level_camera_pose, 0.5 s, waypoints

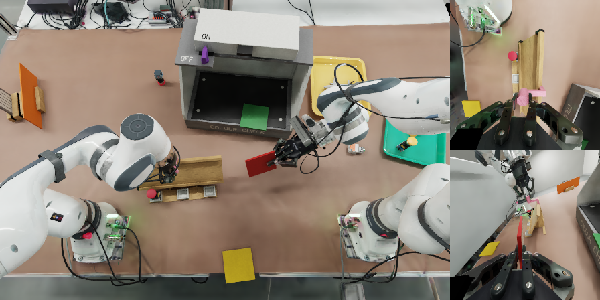R 156 883 278, -83 41 -38, -26 32 91, 7. L -188 834 238, 1 100 -1, -9 1 100, 26. Camera 1042, -1 94 35, 100 1 0
R539721320417541462474532591007 L453709309501600499491501600026

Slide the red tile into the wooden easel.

R536732319405518476489554583000 L453711309500600499492501600000
